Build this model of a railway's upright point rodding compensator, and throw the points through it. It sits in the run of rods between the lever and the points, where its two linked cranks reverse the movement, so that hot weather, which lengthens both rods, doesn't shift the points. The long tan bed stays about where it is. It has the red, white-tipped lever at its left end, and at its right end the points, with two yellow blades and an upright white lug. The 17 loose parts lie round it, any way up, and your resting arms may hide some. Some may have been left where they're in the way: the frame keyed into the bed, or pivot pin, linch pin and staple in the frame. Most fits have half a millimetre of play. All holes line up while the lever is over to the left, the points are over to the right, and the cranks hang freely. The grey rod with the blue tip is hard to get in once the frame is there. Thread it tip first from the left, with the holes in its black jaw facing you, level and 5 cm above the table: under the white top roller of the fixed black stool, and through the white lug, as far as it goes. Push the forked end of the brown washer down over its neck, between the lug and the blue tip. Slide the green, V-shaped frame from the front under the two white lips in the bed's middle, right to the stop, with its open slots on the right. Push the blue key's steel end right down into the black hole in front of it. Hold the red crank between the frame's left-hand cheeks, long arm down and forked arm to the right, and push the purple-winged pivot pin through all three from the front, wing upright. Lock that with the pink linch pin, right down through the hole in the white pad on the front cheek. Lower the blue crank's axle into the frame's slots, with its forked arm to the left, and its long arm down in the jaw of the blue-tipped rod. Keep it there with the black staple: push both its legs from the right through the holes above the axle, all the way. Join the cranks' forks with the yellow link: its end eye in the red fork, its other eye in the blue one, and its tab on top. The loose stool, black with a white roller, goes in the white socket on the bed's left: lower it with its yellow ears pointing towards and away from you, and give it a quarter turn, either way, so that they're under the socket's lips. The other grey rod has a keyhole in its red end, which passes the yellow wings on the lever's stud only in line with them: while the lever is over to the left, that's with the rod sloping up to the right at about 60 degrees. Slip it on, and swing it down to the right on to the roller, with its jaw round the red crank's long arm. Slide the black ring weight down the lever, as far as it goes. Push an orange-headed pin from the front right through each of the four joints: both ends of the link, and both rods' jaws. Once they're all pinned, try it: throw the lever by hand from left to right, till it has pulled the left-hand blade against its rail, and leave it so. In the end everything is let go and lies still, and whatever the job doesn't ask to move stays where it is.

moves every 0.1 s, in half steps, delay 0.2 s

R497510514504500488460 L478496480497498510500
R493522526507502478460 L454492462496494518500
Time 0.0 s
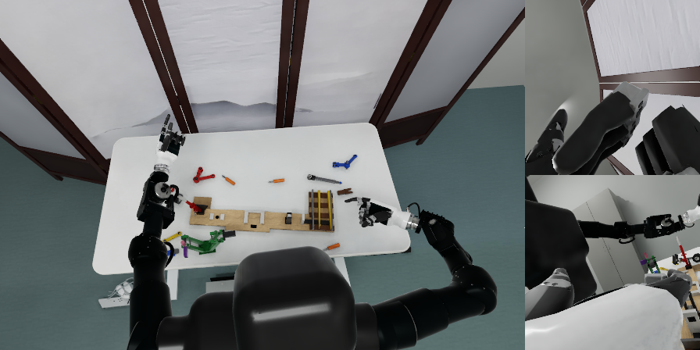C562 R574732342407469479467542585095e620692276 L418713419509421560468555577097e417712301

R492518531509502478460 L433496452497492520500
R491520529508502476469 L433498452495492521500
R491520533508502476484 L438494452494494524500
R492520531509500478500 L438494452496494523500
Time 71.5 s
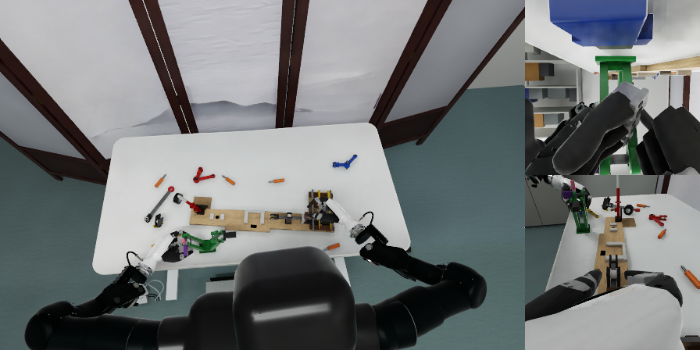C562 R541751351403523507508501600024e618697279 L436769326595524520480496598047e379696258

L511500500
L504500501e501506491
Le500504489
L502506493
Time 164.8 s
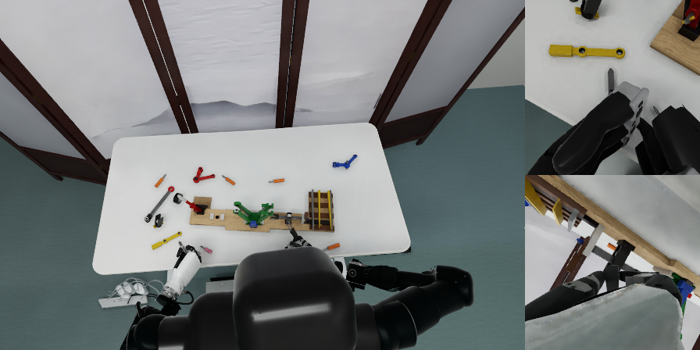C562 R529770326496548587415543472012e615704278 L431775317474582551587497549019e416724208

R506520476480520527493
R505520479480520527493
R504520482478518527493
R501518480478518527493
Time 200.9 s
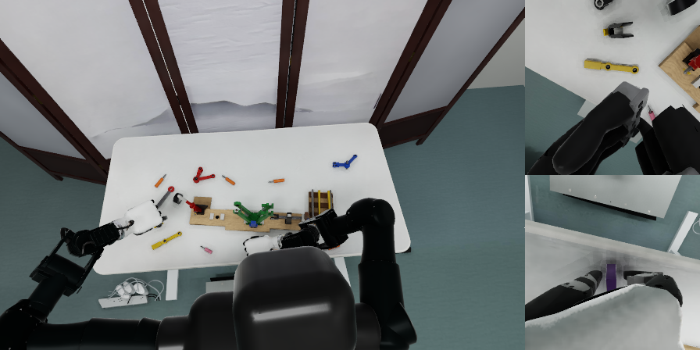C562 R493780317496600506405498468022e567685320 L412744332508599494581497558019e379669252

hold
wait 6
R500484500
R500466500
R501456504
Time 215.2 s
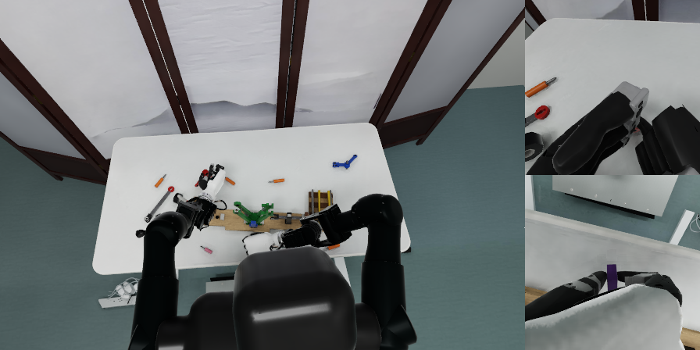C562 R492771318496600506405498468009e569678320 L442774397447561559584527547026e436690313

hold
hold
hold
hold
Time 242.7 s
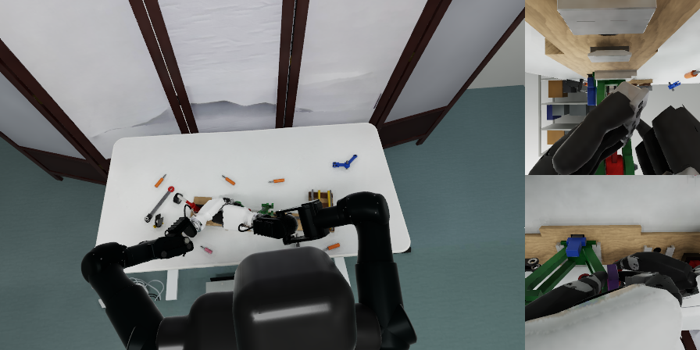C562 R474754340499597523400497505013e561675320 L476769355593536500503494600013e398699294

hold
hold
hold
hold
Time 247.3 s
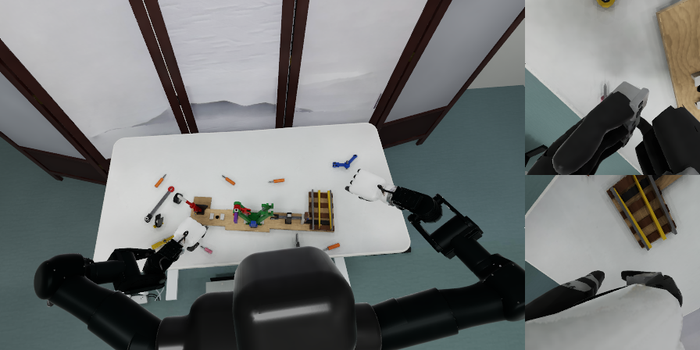C562 R573729354499600506421495561018e619662272 L445773329527596491547495588022e387678282

R518498502498504501500
R516498503
R514498503
R513498502
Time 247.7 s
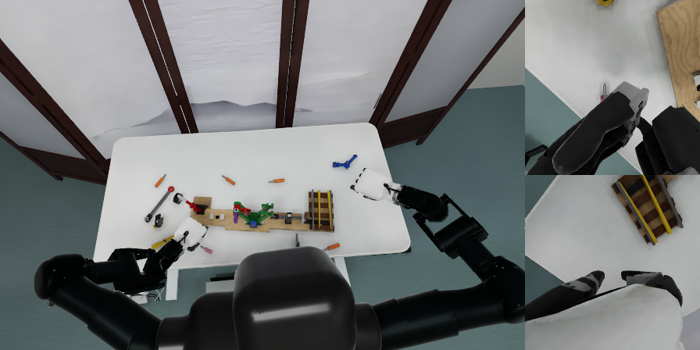C562 R577728355499600506422495563018e620662271 L445773329527596491547495588022e387678282

R513498502500504500500 Le495508491
R509500501 Le495508491
R504500501 L497504497
hold
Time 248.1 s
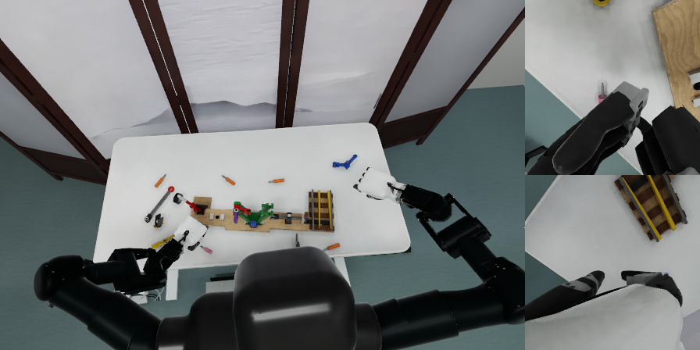C562 R579728355499600505423496564018e620662270 L445772330527596492547495588022e386679282

L501498504
hold
hold
hold
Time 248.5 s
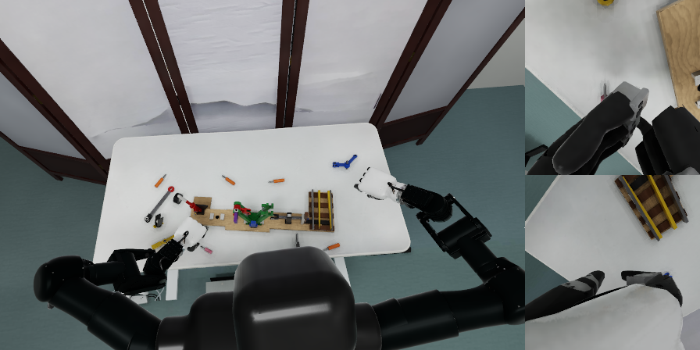C562 R579728355499600505423496564018e620662270 L445773329527596491547495588022e386679281

hold
L513512484500502500500
L528524471500506500500
L539530460497508499500
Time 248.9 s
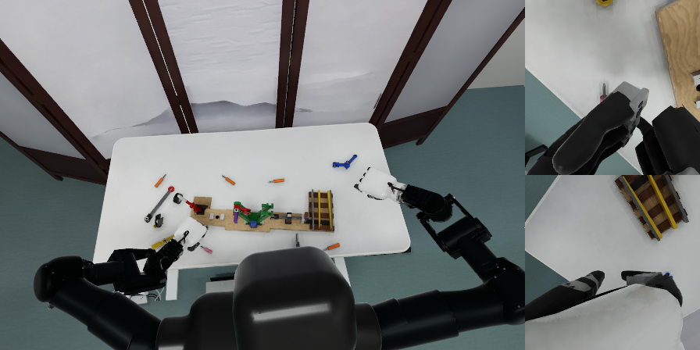C562 R580728355499600505423496564018e620662270 L445773329527596492547494588022e386680282

L534526466497506499500
L528520473
L517512483e495526493
L509512490e493526486
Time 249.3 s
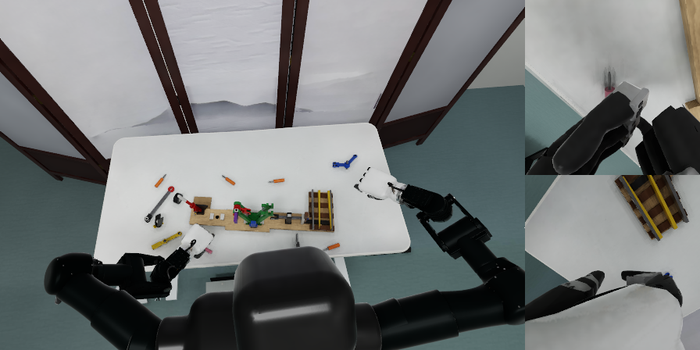C562 R580728355499600505423496564018e620662270 L450778324526596491550495586022e388684284

L498522490
L496516495
L502510499
L504512499
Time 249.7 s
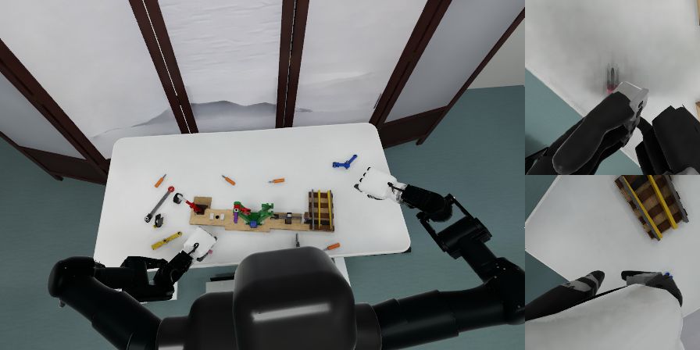C562 R580728355499600505423496564018e620662270 L452781322526596490550495586022e387689283

L504514499e496522489
L503514497e494524485
L497520492
L499516496
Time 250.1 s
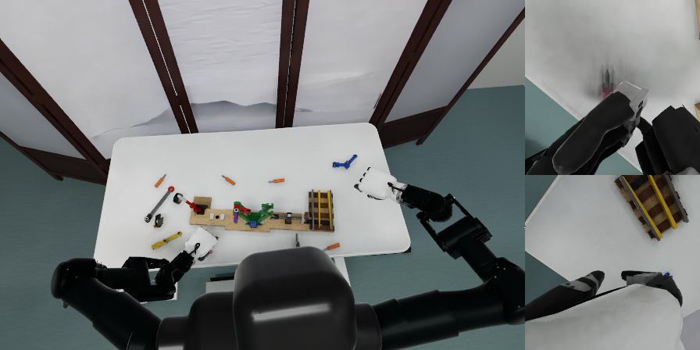C562 R580728355499600505423496564018e620662270 L453782323527596491551494586022e387691283

L504508499
L504502499e498508494
hold
hold
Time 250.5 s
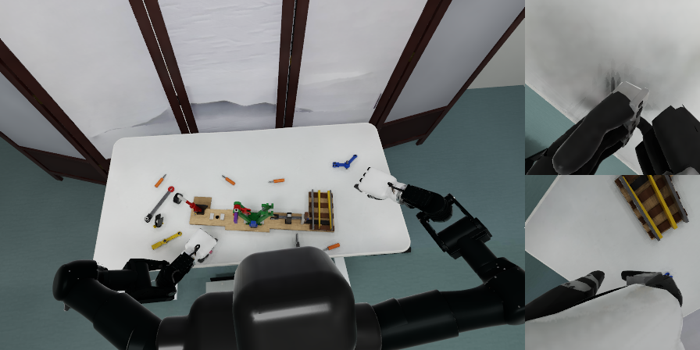C562 R580728355499600505423496564018e620662270 L452785322526596490551495586022e387693282

hold
L500500500500502500475
L500500500500502500475
L498500501500500500495
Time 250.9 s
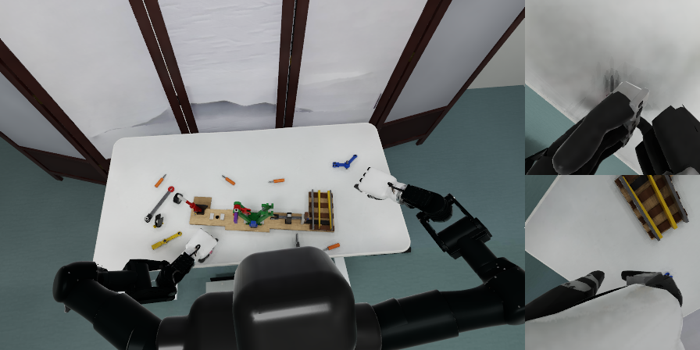C562 R580728355499600505423496564018e620662270 L452785322527596490551495586016e387694281

L498500501500500500495
L500500500500500500495
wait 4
L500482500
L500464500
L499454503
L499454504
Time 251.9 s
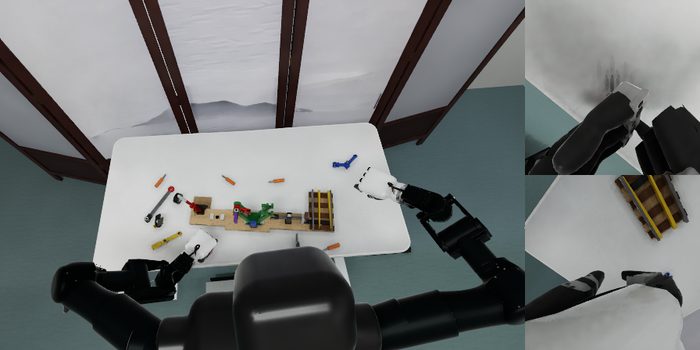C562 R580728355499600505423496564018e620662270 L452782322526596489551496586011e386692281

L499472504e489494483
L499490503e493504486
L497504492
L501502496
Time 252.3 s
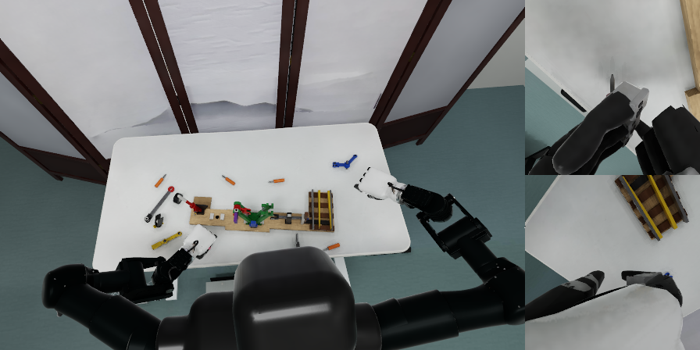C562 R580728355499600505423496564018e620662270 L452775323527596490551494586010e385689278

hold
hold
hold
hold
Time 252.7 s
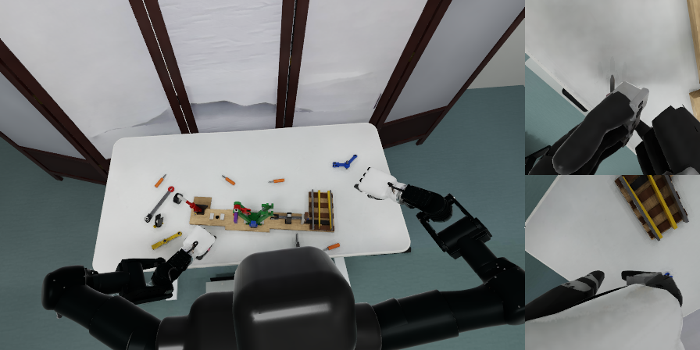C562 R580728355499600505423496564018e620662270 L452776322526596490551495586010e384689278

hold
L511476517497496486495
L521454535492494473495
L519446546493492469495
L518450542493490469495
L518454538493490469495
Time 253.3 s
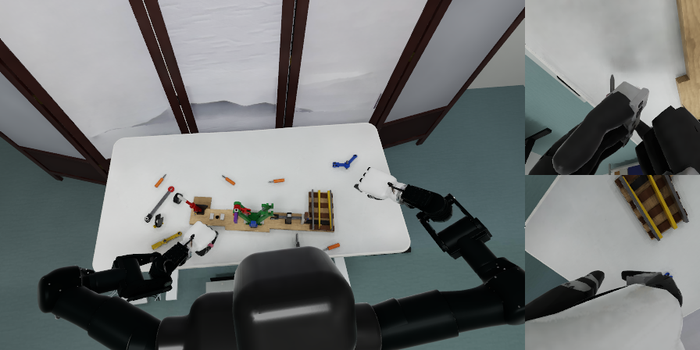C562 R580728355499600505423496564018e620662270 L457769327542589485547492588010e383687276

L518456536492492467495
L516460532492492467495
L515462531492490467495
L516464526490490467495
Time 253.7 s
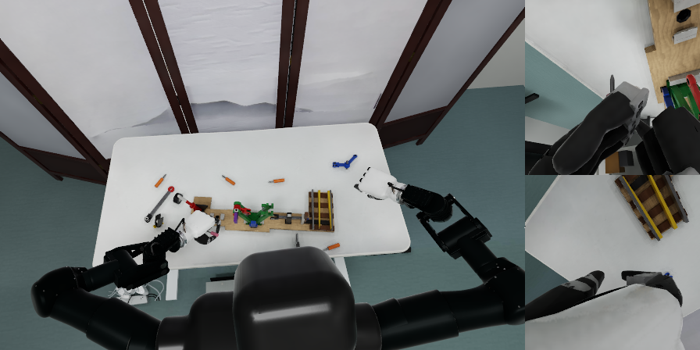C562 R580728355499600505423496564018e620662270 L461759333564575483539487591010e383685275

L515468524490490467495
L517470524490492467495
L520474520490492467495
L520476520489492466495
